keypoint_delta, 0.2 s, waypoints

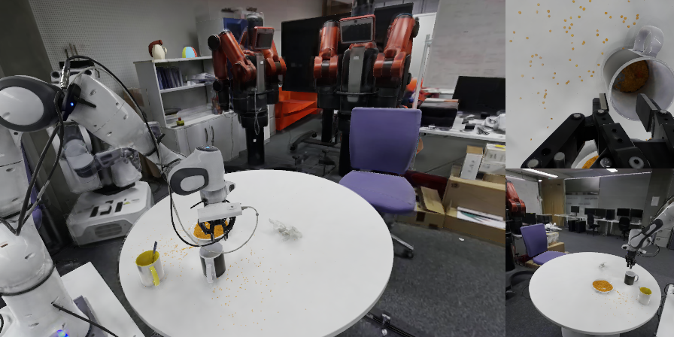R -161 600 751, -1 100 -1, -97 -1 -23, 36. Camera 748, -3 41 91, 100 7 0

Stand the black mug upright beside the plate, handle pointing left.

R504499503496500503505501505
